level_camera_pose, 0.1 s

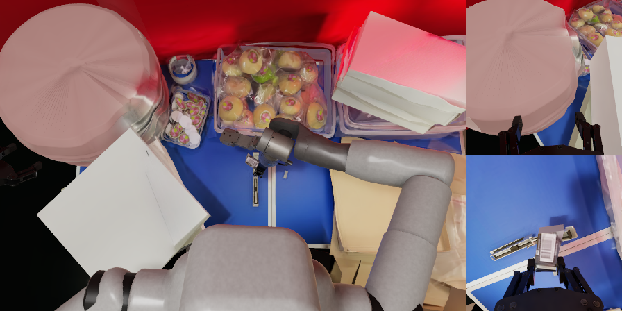R 83 1076 193, -6 100 -3, 41 5 91, 29. L -487 823 170, 45 59 67, 84 -3 -54, 72. Camera 1162, 0 98 21, 100 0 0
R521769298494600497541505591029 L378706293545559567584497446072

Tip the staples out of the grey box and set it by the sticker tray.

R506772301490599498568509573016
